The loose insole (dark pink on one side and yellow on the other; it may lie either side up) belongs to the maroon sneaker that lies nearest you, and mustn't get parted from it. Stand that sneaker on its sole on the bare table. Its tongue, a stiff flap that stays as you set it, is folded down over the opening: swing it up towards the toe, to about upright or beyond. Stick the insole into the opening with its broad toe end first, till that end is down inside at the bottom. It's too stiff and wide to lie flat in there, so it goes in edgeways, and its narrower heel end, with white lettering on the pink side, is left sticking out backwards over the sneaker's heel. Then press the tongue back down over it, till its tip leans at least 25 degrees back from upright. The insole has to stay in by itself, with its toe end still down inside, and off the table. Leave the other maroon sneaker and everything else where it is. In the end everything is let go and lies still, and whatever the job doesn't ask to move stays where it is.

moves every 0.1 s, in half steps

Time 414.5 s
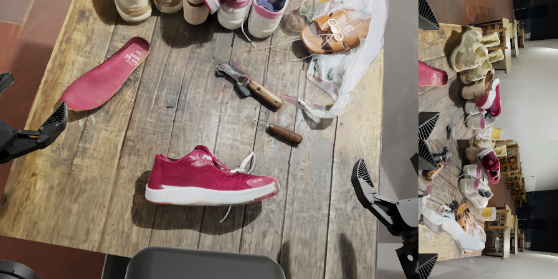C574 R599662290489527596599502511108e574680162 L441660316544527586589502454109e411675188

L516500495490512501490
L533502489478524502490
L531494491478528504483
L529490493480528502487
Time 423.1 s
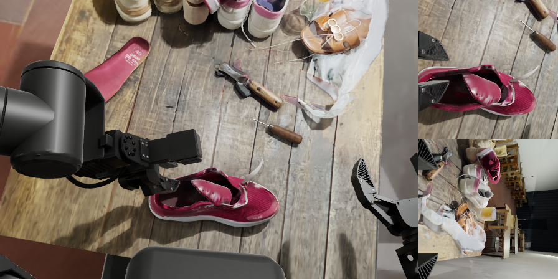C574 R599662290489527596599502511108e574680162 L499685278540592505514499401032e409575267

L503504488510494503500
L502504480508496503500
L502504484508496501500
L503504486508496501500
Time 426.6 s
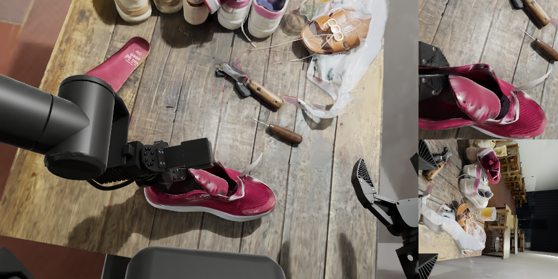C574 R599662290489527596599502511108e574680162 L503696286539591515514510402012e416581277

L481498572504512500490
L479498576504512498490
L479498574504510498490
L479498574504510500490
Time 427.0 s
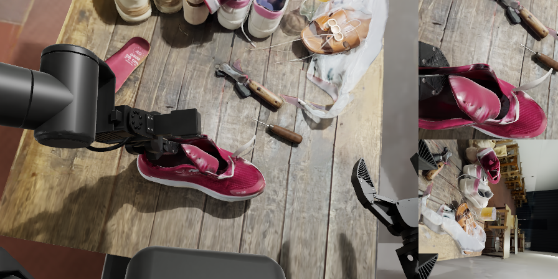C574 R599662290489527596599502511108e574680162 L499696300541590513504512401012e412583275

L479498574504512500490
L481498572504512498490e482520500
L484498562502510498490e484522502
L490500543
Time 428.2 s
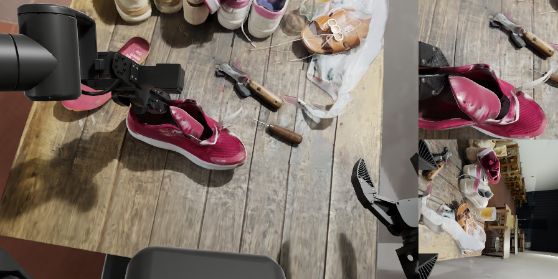C574 R599662290489527596599502511108e574680162 L493696320542590510491515402012e410587276

L500512504
L501512506502502498490
L501508506
L498504502
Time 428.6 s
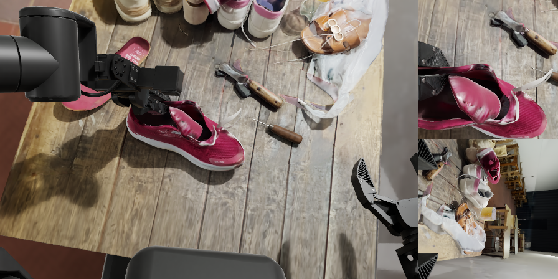C574 R599662290489527596599502511108e574680162 L493699320543590510490515402012e410589277

hold
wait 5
L500506502
L500514502498500500490
L500512500498500500519
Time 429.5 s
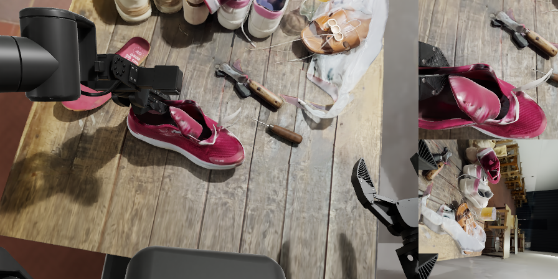C574 R599662290489527596599502511108e574680162 L493700321544589510491515402013e410590277

L500504498498500500519
L500502498498500500516
L498502498500500502506
hold
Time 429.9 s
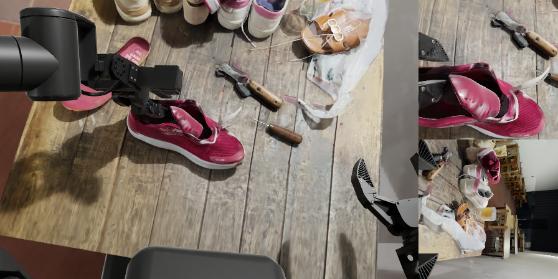C574 R599662290489527596599502511108e574680162 L493700321544590510491515402029e410590277

L500502496
hold
hold
L486470497
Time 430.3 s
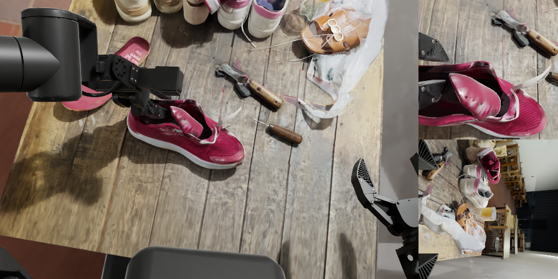C574 R599662290489527596599502511108e574680162 L492699320543590509490515402030e409589277

L471440495
L470424497490488497500
L474422496479476494500
L489438493477470494507
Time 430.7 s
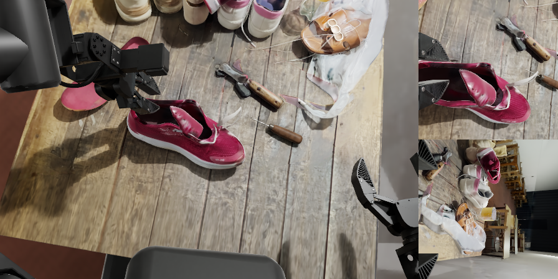C574 R599662290489527596599502511108e574680162 L487686318544590504502503400030e404584270

L503454488479470494507
L514474479478472496509
L520482474478472496506
L522488474478474496509e505502506
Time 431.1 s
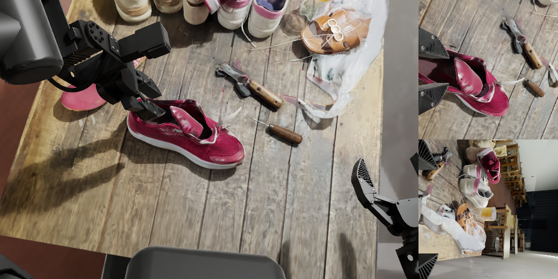C574 R599662290489527596599502511108e574680162 L490680312547588498523486404040e405582269

L518492476482476496507e500506504
L513494485486482497500
L509496485486484497507
L509498489486482497506
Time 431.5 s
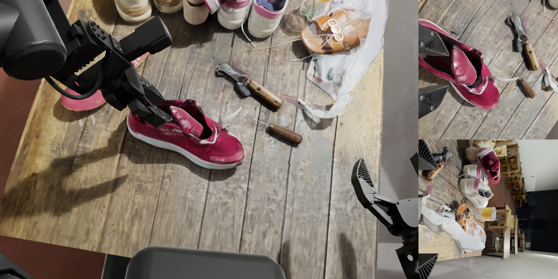C574 R599662290489527596599502511108e574680162 L493679308550586495536474410048e405582270

L507500489486482497500
L502502496492490499500
L500504496486484497506
L503504492478474496506
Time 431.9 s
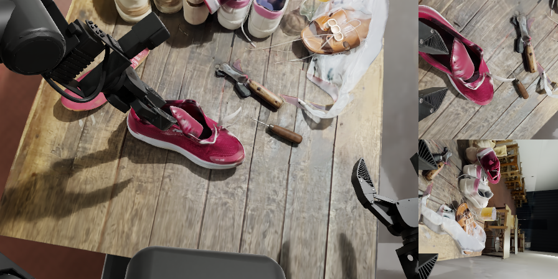C574 R599662290489527596599502511108e574680162 L495678307553585492543466417051e405582270

L500506496486482499500
L496508500486484499508
L498508500478476496506
L494512503474470496510
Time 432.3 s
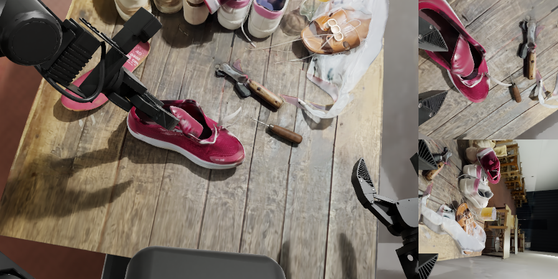C574 R599662290489527596599502511108e574680162 L496679306557581489556452433061e405584271

L494512501474470496508
L494510501486484497505
L494508503
L498504502
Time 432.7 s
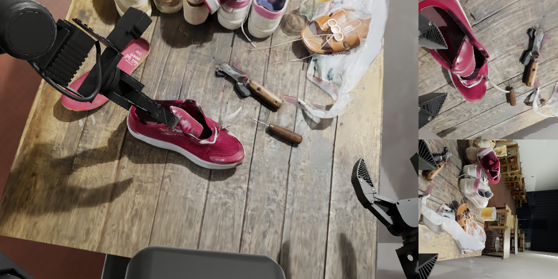C574 R599662290489527596599502511108e574680162 L495680306559579488561445443066e405585272

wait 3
L508518501
L520534498500498502500
L524540494
L525536492
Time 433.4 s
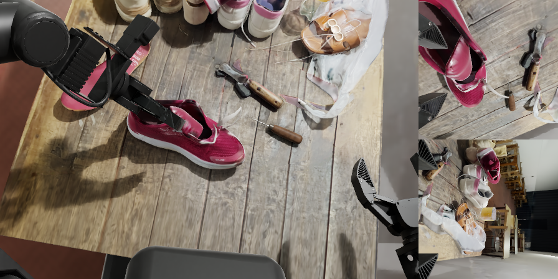C574 R599662290489527596599502511108e574680162 L499686306559580489562446443066e408587275

L526530494
L526526494
L526500498
L524478502
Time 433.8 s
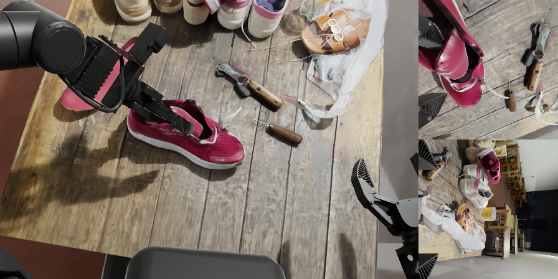C574 R599662290489527596599502511108e574680162 L503690305559580488562446444066e411588278

L529464507
L535462507
L547462504
L552464501
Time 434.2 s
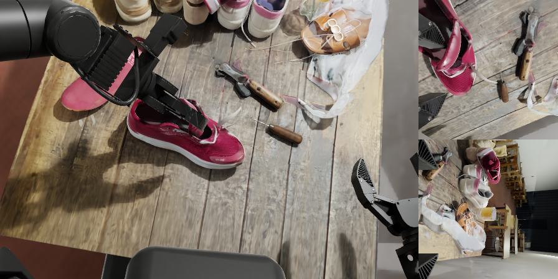C574 R599662290489527596599502511108e574680162 L511682306559580488562446444066e417584279

L560470496
L564476492
L565484486
L565492482
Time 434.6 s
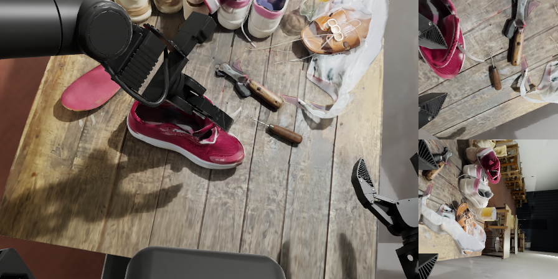C574 R599662290489527596599502511108e574680162 L523678304559580488563446444066e424581280

L519470492
L474444504e470486481
L452440527502498502500e460484476
L449454533505498506500
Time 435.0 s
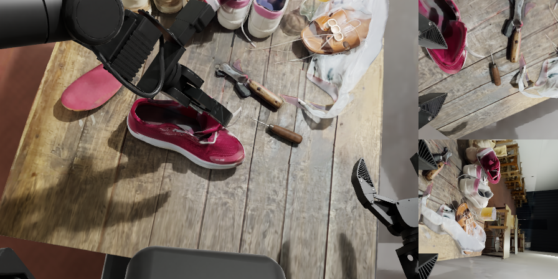C574 R599662290489527596599502511108e574680162 L519670306557581488563447443066e422579278

L448482543509500509505
L447504551511500513505
L456510542507498511500
L458512542507498511505
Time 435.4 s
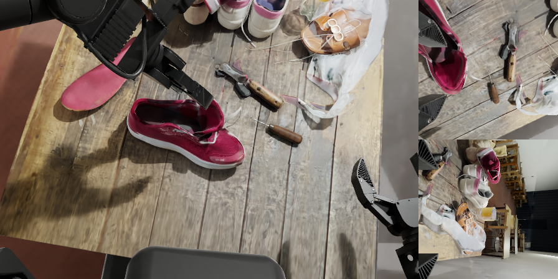C574 R599662290489527596599502511108e574680162 L510670314552585493567455441071e421578277

L452518549509500513500
L452520549509500515500
L452524547507500515505
L450524547509500513500
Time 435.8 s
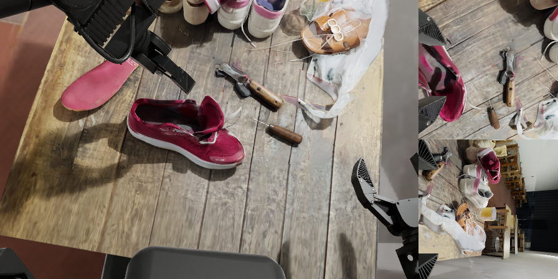C574 R599662290489527596599502511108e574680162 L499674325542591500571467437076e423578278

L452524547509500513500
L452524545507500513500
L452526545507500515500
L452526543507500515500
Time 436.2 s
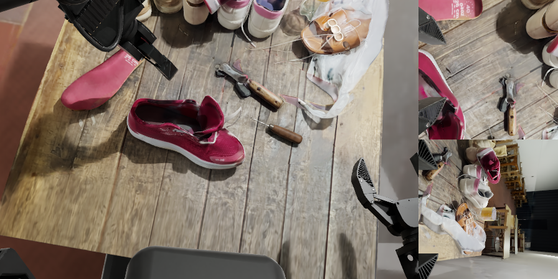C574 R599662290489527596599502511108e574680162 L489679335532594506573479435078e424579280

L452528543507500513506
L450530545509500513506
L452530543509498513500
L454528543507498513500
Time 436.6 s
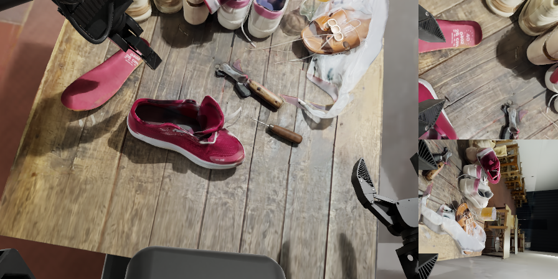C574 R599662290489527596599502511108e574680162 L479684344523596513575490435083e426582281

L450530545507500515500
L452530543507500513500
L461534536507500511500e501524512
L471536529505500510500
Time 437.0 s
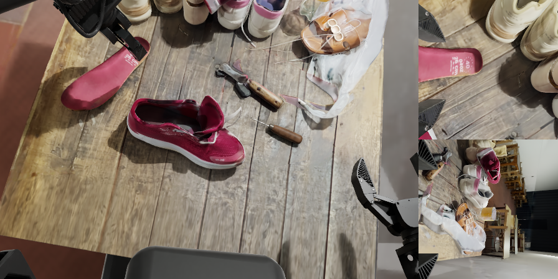C574 R599662290489527596599502511108e574680162 L470691353514597518575501434083e428585284

L480534520503500506500
L487520515
L495522507
L500522504
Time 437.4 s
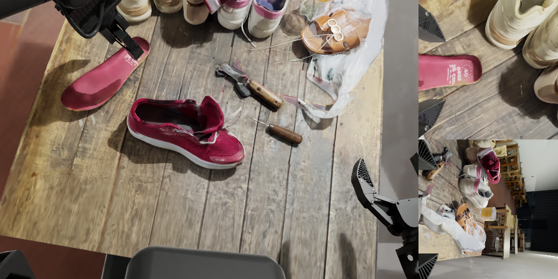C574 R599662290489527596599502511108e574680162 L468695356513597519575503434083e428588285

L500524502
L498518504
L500516502
L500514502
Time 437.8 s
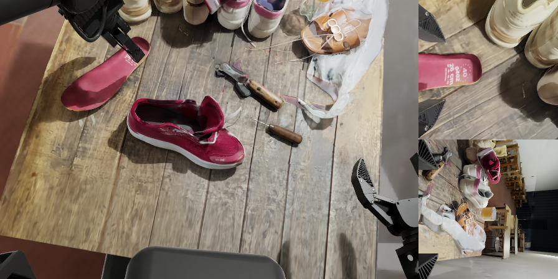C574 R599662290489527596599502511108e574680162 L468699356513597519575503434083e429591287

L498512502502500502500
L498512502
L500512500
L500510500
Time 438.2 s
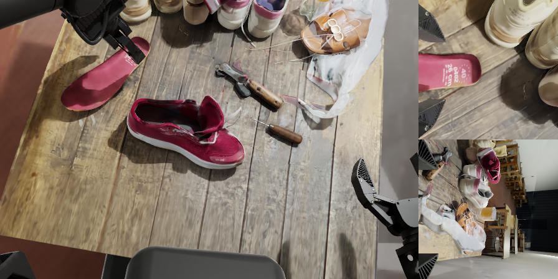C574 R599662290489527596599502511108e574680162 L468701356512597520575504434083e429592287

L500504500
hold
hold
hold
R471506509496490498481 L505522506494502505500
